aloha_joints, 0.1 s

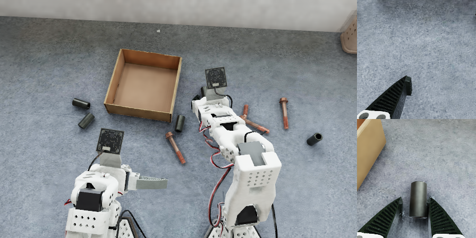R joints -11 24 28 -7 -87, 296 -76 11, 70 11 -70, 17 -99 1, 17. L joints 2 -105 91 74 -89, 120 98 35, 50 -4 -86, -11 -99 -1, 114. Camera -6 -1 562, 41 -1 -91, 3 -100 2
[0.033, -1.834, 1.581, 1.292, -1.550, 1.00, -0.189, 0.411, 0.493, -0.130, -1.517, 0.15]

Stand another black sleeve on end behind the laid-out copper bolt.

[0.033, -1.834, 1.581, 1.292, -1.550, 1.00, -0.189, 0.397, 0.495, -0.123, -1.512, 0.00]
